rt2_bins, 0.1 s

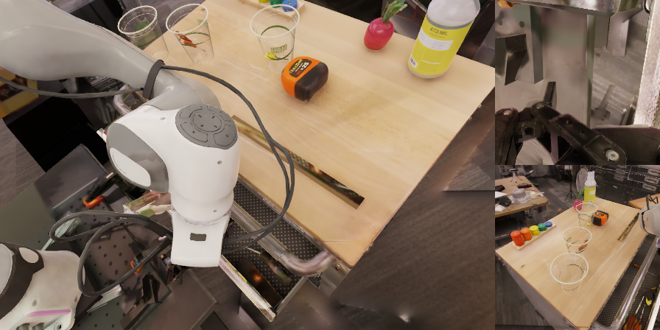R 227 -164 -94, -46 2 -89, 89 3 -46, 87. Camera 320 -372 451, 20 46 -86, 71 -68 -20

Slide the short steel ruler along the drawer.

0 128 128 129 129 128 128 0
